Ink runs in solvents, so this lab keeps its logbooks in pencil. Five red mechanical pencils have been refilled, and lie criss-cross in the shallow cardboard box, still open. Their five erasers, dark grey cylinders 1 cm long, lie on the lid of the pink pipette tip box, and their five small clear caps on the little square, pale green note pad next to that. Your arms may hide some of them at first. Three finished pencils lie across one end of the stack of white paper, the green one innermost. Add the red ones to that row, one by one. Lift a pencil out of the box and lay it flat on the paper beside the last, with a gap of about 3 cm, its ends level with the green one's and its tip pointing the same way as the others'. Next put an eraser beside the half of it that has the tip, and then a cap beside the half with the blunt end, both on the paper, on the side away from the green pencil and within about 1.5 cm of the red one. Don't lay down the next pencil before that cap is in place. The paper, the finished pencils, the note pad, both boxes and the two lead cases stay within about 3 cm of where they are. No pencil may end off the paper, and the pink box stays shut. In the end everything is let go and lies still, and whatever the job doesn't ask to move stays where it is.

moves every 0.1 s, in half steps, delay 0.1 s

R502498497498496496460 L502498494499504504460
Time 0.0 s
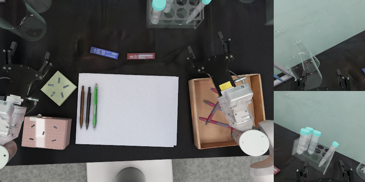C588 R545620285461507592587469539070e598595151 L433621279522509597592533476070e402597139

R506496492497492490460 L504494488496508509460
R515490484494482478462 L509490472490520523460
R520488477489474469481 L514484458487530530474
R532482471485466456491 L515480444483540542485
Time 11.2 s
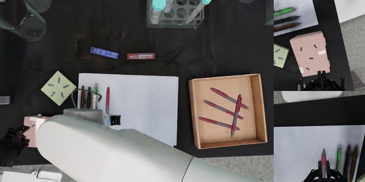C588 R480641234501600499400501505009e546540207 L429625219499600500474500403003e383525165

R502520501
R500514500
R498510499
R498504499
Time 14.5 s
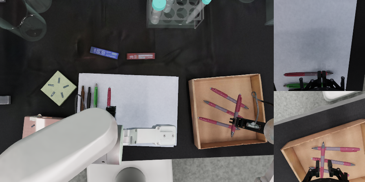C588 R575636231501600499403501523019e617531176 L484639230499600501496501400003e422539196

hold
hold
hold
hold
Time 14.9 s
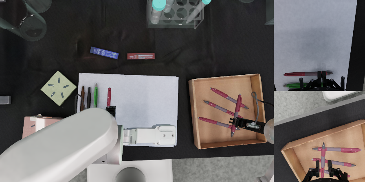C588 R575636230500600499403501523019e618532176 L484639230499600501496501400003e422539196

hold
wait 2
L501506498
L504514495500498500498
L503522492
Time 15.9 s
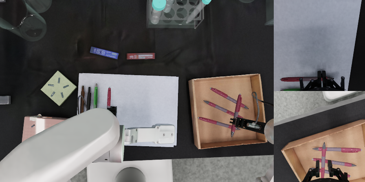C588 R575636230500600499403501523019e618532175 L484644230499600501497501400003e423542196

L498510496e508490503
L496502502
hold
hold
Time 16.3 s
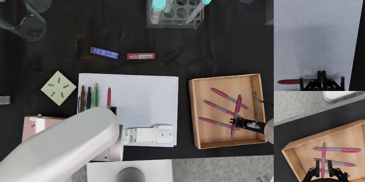C588 R575636230500600499403501523019e618532175 L484645229499600501497501400003e424542197

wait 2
L500500500500500500514
L500498500500500500511
L500494500500500500508
L501490498
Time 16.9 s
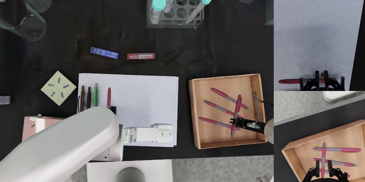C588 R575636230500600499403501523019e618532175 L484645230499600501496501400012e424541197

L501478498
L500466500
L480460513e491456496
L463458522500502500500e483450492
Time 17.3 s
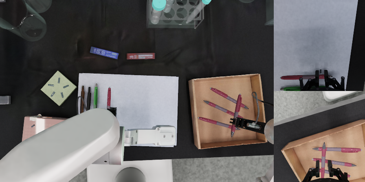C588 R575636230500600499403501523019e618532175 L484641229500600500496500400013e423538196

L428466546502506501500
L408474555500506500500
L388484565502504501500
L385490566502506501500
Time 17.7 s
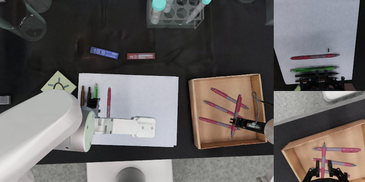C588 R575636230500600499403501523019e618532175 L468634239500600500490500401013e417530194

L387496563502504501500
L392500559502504501500
L409504551
L420508542499502502500
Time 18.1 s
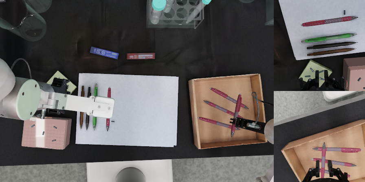C588 R575636230500600499403501523019e618532175 L448634251500600501485501401013e412530192

L437512530
L449514524500502500500e491524498
L468514513e493522500
L481514505
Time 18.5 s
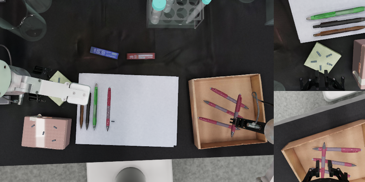C588 R575636230500600499403501523019e618532175 L438636257500600501483501402013e411532192

L492508501
L496504499
hold
L500504497
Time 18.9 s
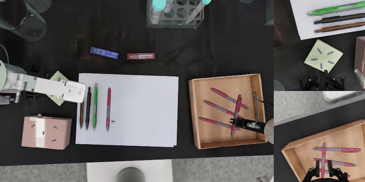C588 R575636230500600499403501523019e618532175 L437636257500600501483501401013e411534191

hold
hold
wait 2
R498510499500504500500 L500508500
R497518498500508500500 L502518501500496500500
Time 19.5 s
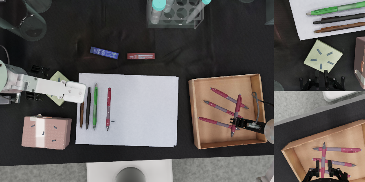C588 R575636230500600499403501523019e618533176 L437637257500600501483501401013e411534192

R497526498500506500500 L502526501
R497530498 L506530499500498500500
R497528498 L503526500
R497522498 L503522500
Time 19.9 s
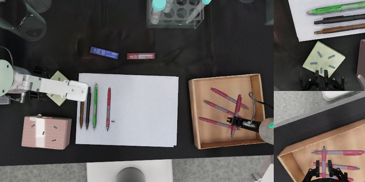C588 R575641230501600499404501527019e617534177 L436642257500600501485501401013e412537192

R498514499 L502514501
R498510499 L503510500
R497506500 L503504500
R497504500
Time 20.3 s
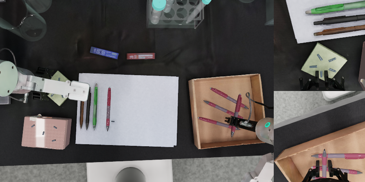C588 R575643230501600499404501526019e616535177 L436644257500600501485501401013e413539192

hold
hold
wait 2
R499500502500502500480 L502502501500500500487
R500500500500502500480 L500504500500500500487
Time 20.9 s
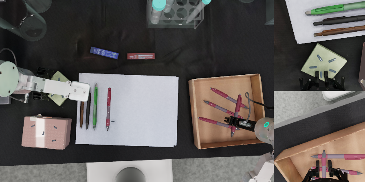C588 R575644230501600499404501527015e616535178 L437644257500600501485501401009e413539193

R500500500500500500490 L500504500500500500495
R500500500500500500492
R501492498500500500492 L500498500
R500486500500500500492 L500492500
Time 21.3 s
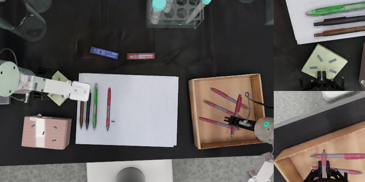C588 R575643230501600499404501527009e616535178 L437645257500600501485501401004e413538193

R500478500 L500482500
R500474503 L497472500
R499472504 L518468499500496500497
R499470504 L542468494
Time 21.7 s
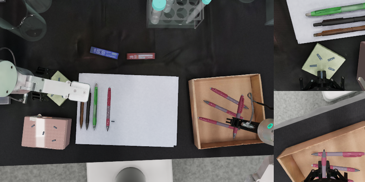C588 R575639230501600499404501527009e617533177 L438641256499600501487500401004e413536193

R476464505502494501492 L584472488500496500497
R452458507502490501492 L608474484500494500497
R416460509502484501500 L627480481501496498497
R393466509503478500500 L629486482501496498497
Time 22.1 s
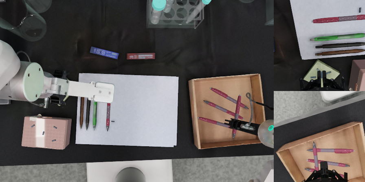C588 R569634230500600498403501523000e616532178 L454637253499600500491500400004e418534194

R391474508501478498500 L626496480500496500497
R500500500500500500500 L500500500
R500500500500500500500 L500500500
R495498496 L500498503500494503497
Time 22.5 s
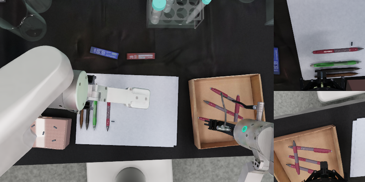C588 R557631231501600499401501515000e610530185 L468636251499600500493500400004e425534197

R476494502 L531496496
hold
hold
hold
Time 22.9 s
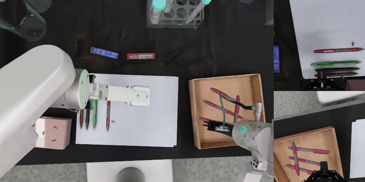C588 R555630230501600499401501514000e610530185 L470635251499600501494500400004e426534197

hold
R506492502500500500520 L506492499
R512486501503500500520 L512486497
R539492502503502500516 L545488494501498498497
R563500500 L571496489
R574514498 L581520486501500498497
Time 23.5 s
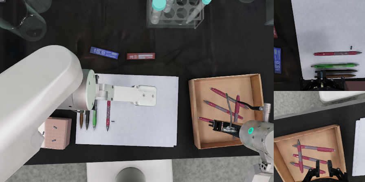C588 R562629230501600500401502513019e613530181 L477634250499600501496501400004e429535198

R573522500 L572540487500498497497
R560528498 L536552489
R546528495 L506552495
R526522495 L491538498
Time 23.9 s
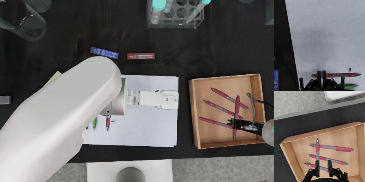C588 R573633231501600500401501514019e617531176 L485641249500600501497501400004e435539199

R514518495 L494522498
R505510496 L497510500
R502506497 L500506500e496514499
Le496514499
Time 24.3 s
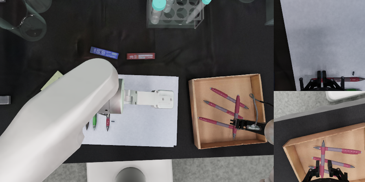C588 R575636231501600500401501514019e618532175 L484645249500600501496501400004e435542199

L502502497
hold
hold
hold
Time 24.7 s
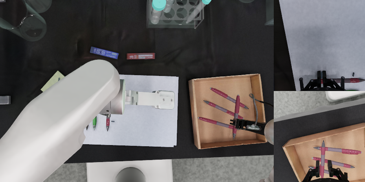C588 R575636230501600500401501514019e618532175 L485645248500600501497501400004e435544199

hold
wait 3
R501508498499504502500 L498500499500500500514
R500516497499506502500 L498500499499500502510
R500526497500506500500 L500494500499500502507
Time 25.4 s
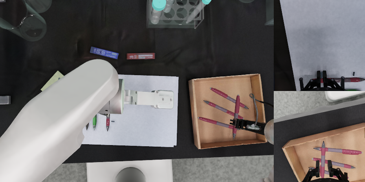C588 R576637230500600499401500517019e618533175 L484645248500600500497500400013e434544199

R497530498 L502490501
R497526498 L502476501
R498522499 L500464500
R497514500 L480456493503510500500
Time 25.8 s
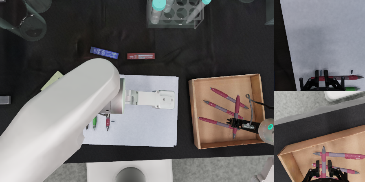C588 R576642230500600500402500518019e617534176 L484643248499600500497500400013e433542199

R497508500 L460454483503520500500
R497502500 L427452464500530500500
L406450451500536500500
L393452446502538501500
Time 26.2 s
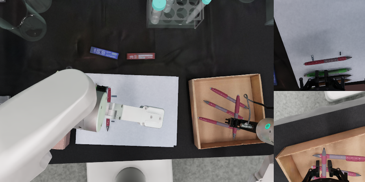C588 R576643230500600499402501518019e617535177 L475634243500600501479501402013e422533196

L392456443500538500500
L403464449499532502500
L414472458500528500500
L435480466500522500500
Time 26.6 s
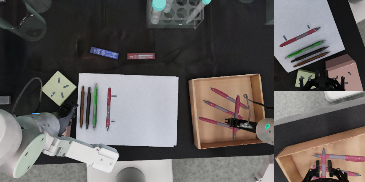C588 R575643230500600499402501518019e617535177 L453626231500600501452501412013e403523185

L445488470500516500500
L467496480500512500500
L478502489500506500500
L491502496
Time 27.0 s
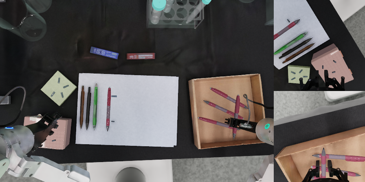C588 R575643230500600499402501518019e617535177 L446625227500600501444501417013e397521179

L496500499
hold
hold
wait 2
R500500500500502500481 L500508500
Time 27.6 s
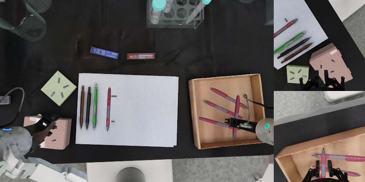C588 R575643230500600499402501518019e617535177 L445625227500600501444501417013e396521178

R500500500500502500481 L500516500
R500500500500500500490 L500526497
R500500500500500500492 L501532496
R500494500499500502492 L501530496
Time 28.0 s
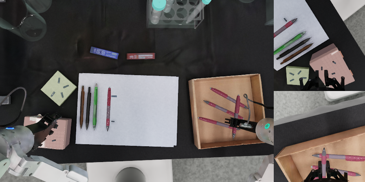C588 R575643230501600500402501518009e617535177 L445628227501600501444501417013e396522179

R500486500499500502492 L500526497
R502480504 L501518498e498522503
R500476503 L501512498e494522501
R500472503 L502506497
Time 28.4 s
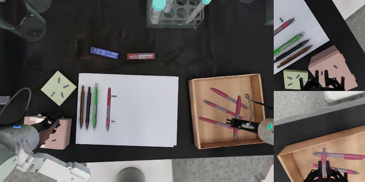C588 R575641230500600499402500518009e617534177 L445633227500600501444501417013e396525180

R500470503
R476472505
R450476507503498500492
R411480508503494500492
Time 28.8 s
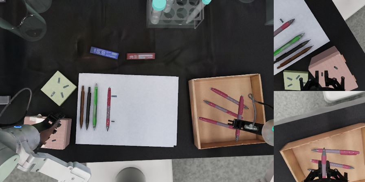C588 R573636230500600499402500519009e616532177 L445633227500600501444501417013e396526180

R387484510500492500492
R370490509500492500492
R368494508500492500492e428508571
R365498506500490500492e420512570
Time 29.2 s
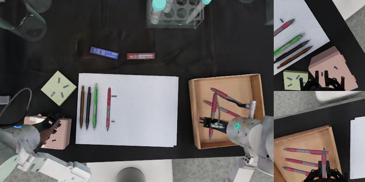C588 R547633232500600499401501515009e604531190 L445633227500600501444501417013e396526180

R365502506500492500492
R364504504500492500492
R364504507500492500492
R370508506500492500492
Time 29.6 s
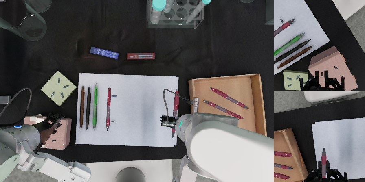C588 R524633233500600499401500511009e589533200 L445633227500600501444501417013e396526180

R374510505500492500492
R390512502500494500492e395502526
R403512502499494502492e404498517
R428514508
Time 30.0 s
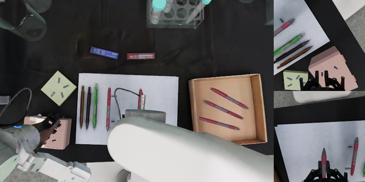C588 R501635234500600499400500506009e569536207 L445633227500600501444501417013e396526180

R442516506
R464518501
R478514499500498500492
R491508498
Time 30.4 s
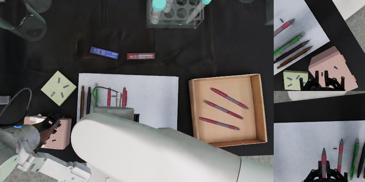C588 R492637235500600499400501505009e559537208 L445633227500600501444501417013e396526180

R496504499
hold
hold
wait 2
R498508499 L500504497499500502487
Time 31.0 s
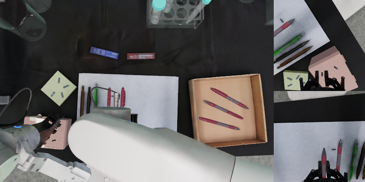C588 R491638235500600499400500504009e557538208 L445633227500600501444501417013e396526180

R497516498 L500506497499500502487
R497524498 L500504500500500500494
R498526499
R500524500 L500498500
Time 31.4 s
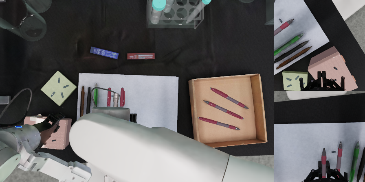C588 R490641235500600500400500504009e557540208 L445633227500600501444501417003e396526180

R500520500 L500492500
R500512497 L500482500
R500506497 L502472501
L502468504
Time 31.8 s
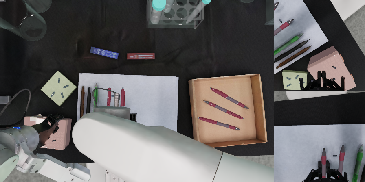C588 R491644235500600499400500504009e556542208 L445631226500600500444500417003e396525179

L500466503
L500474503
L502482504
L502490501
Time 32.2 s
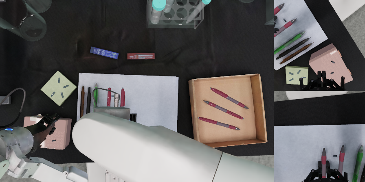C588 R490645235500600499400500504009e556542208 L445627227500600501444501417003e395523178

L502494501
hold
hold
R500500500500500500514
R500500500500500500512 L502496501
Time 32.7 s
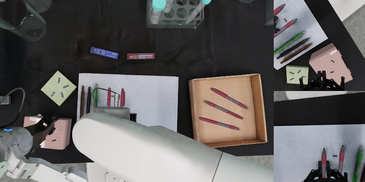C588 R490645235500600499400500504009e556542208 L445626227500600501444501417003e395523178

R500494500500500500509 L503496500
R500490500 L504498501
R500476503 L504498501500498500498
R502464504 L506498502
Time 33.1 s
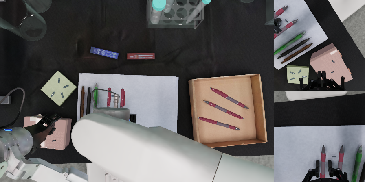C588 R490643234500600499400500504019e557541208 L446625227500600501445501417003e395523178

R528460506500522500500 L507498500500498500498
R555462507500544500500 L509498502
R598468514500566500500 L514498501499496502498e514490511
R620470513502582501500 L519498502499494502498e518490513
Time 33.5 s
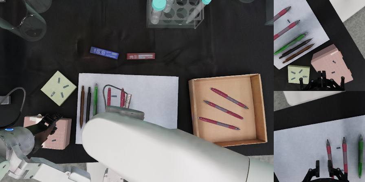C588 R500637235500600499405500532019e567537207 L447625226500600500447500415003e396522179

R639476515501592498500e617468471 L529500505502492501498
R642478512500594500500e612472462 L539504505502488501498
R645482517501594498500 L556512502500486500498
R645486514500596500500 L565516504500482500498
